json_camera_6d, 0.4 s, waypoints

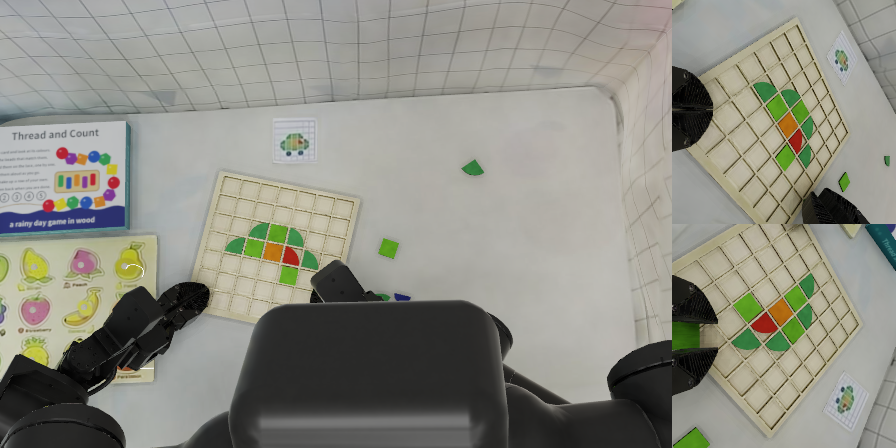R -10 97 1227, -34 -30 89, 79 -60 10, 21. L -204 105 1243, 54 -35 76, 65 75 -12, 0. Camera 1264, 0 -17 -99
{"right": {"position": [-0.010, 0.097, 1.227], "rotation": [-0.503, -0.741, -0.445, 0.793, -0.600, 0.103], "gripper": 0.021}, "left": {"position": [-0.204, 0.105, 1.243], "rotation": [0.527, -0.567, -0.634, 0.653, 0.747, -0.125], "gripper": 0.000}}

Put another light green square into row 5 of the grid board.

{"right": {"position": [-0.067, 0.076, 1.225], "rotation": [-0.673, -0.557, -0.486, 0.573, -0.809, 0.134], "gripper": 0.014}, "left": {"position": [-0.205, 0.108, 1.245], "rotation": [0.530, -0.573, -0.626, 0.655, 0.745, -0.127], "gripper": 0.000}}
